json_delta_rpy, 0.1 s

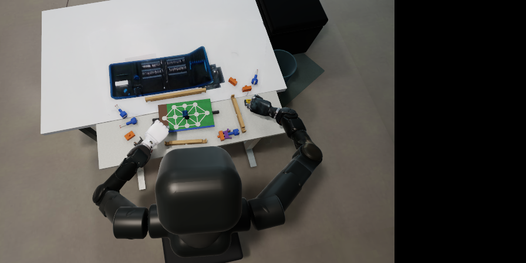R 534 -322 43, 65 6 -76, 0 100 9, 57, tips -34 79 169, -36 153 179, -33 94 115, -52 95 113, -70 99 108. L 387 149 85, 40 2 -91, 61 -75 25, 42, tips 3 86 165, 5 149 178, 14 99 112, 32 102 111, 50 107 111. Camera 25 -5 1151, 31 -2 -95, -8 -100 -1

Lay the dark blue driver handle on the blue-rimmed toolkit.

{"right": {"grip": 0.72}, "left": {"position": {"x": 8.0, "y": -13.3, "z": -0.5}, "rotation": {"roll": 3.2, "pitch": -3.5, "yaw": -3.2}, "grip": 0.61, "thumb": {"thumb_x": -0.1, "thumb_y": -1.0, "thumb_z": 0.2}}}
